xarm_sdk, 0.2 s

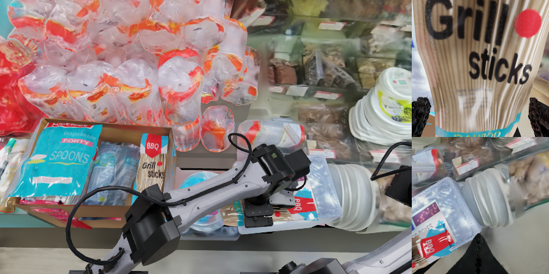R 198 -436 1013, 49 -10 -87, -41 -90 -12, 0. L 194 -147 847, -3 1 -100, -100 -9 3, 93. Camera -8 -20 1587, 48 -1 -88, 1 -100 1
right.set_servo_cartesian([197.8, -435.7, 1012.9, -172.0, -28.7, -28.2])
right.set_gripper_position(0)
left.set_servo_cartesian([193.9, -147.1, 846.7, 178.1, 1.0, -85.0])
left.set_gripper_position(841)

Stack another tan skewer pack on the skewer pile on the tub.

right.set_servo_cartesian([197.7, -435.8, 1012.7, -172.0, -28.7, -28.2])
left.set_servo_cartesian([194.1, -144.4, 859.3, 178.1, 0.8, -84.4])
left.set_gripper_position(850)
